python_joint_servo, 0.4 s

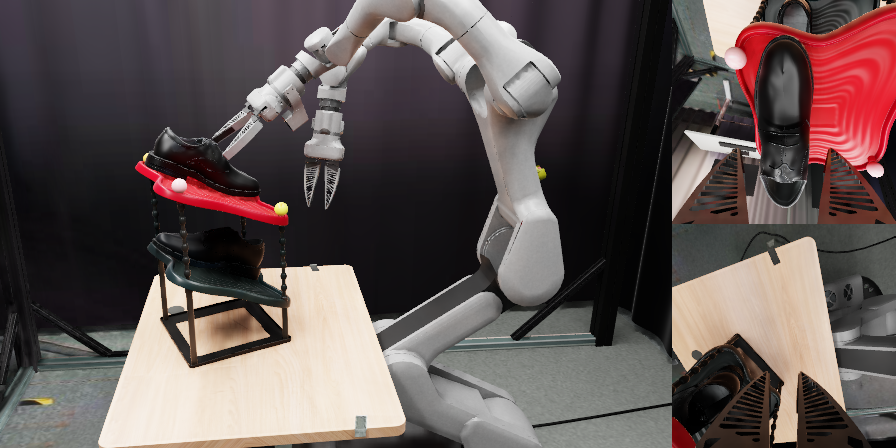R joints 71 -71 -141 -139 -112 58 -25, 392 -183 282, 15 24 -96, -96 26 -9, 36. L joints -67 -10 125 -94 -10 26 -61, 624 -91 461, 75 15 -64, -27 96 -10, 109. Camera 504 1446 816, -9 -94 -34, -100 10 0
right.servo_j([1.233, -1.236, -2.464, -2.424, -1.947, 1.014, -0.440])
right.gripper.move(0.036)
left.servo_j([-1.167, -0.175, 2.175, -1.636, -0.183, 0.458, -1.064])
left.gripper.move(0.109)

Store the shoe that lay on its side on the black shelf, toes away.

right.servo_j([1.235, -1.236, -2.464, -2.423, -1.945, 1.014, -0.441])
right.gripper.move(0.038)
left.servo_j([-1.062, -0.190, 2.243, -1.510, -0.145, 0.377, -1.013])
left.gripper.move(0.112)
